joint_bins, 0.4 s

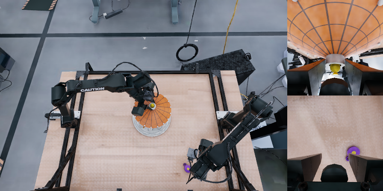R joints 46 95 64 -58 0 67, -205 -263 88, 0 0 -100, -93 36 0, 53. L joints 14 106 92 -41 22 29, 47 -18 209, -23 -60 -76, 93 -36 0, 36. Camera -265 1 1040, 41 3 -91, 1 -100 -2

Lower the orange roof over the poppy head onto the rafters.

128 128 128 128 128 128 172 128 128 123 134 128 128 0
